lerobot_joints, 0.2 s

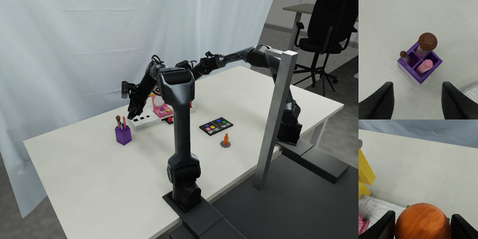R joints -2 120 -88 -28 21 36, 525 -77 132, 70 14 -70, 20 -98 0, 46. L joints -21 101 -75 32 60 -94, 392 270 157, 34 39 -86, 87 -47 13, 41. Camera -481 634 722, 69 -48 -54, -58 -82 0
{"right_j1.pos": -2.0, "right_j2.pos": 120.0, "right_j3.pos": -87.8, "right_j4.pos": -27.7, "right_j5.pos": 20.6, "right_j6.pos": 35.9, "right_grip.pos": 47, "left_j1.pos": -21.4, "left_j2.pos": 100.6, "left_j3.pos": -75.2, "left_j4.pos": 31.9, "left_j5.pos": 60.4, "left_j6.pos": -94.3, "left_grip.pos": 41}

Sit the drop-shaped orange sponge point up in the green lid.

{"right_j1.pos": -1.9, "right_j2.pos": 120.9, "right_j3.pos": -86.2, "right_j4.pos": -30.6, "right_j5.pos": 18.7, "right_j6.pos": 38.9, "right_grip.pos": 35, "left_j1.pos": -21.4, "left_j2.pos": 100.6, "left_j3.pos": -75.2, "left_j4.pos": 31.9, "left_j5.pos": 60.4, "left_j6.pos": -94.3, "left_grip.pos": 41}
